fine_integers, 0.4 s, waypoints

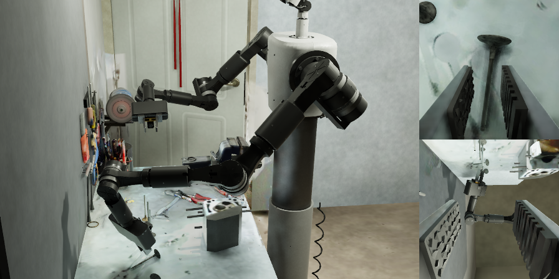R 557 -96 279, -4 92 -40, -100 -3 2, 38. L 581 420 57, -32 -34 -89, -65 76 -5, 20. Camera 521 1776 909, -10 -93 -34, -99 10 0
55656,-9638,27873,-15214,15016,10254,3839,58114,41997,5725,9245,-25330,2981,1993

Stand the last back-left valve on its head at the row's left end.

55481,-9312,27638,-15184,15016,10328,3822,59128,42414,5382,7838,-26550,1403,2004
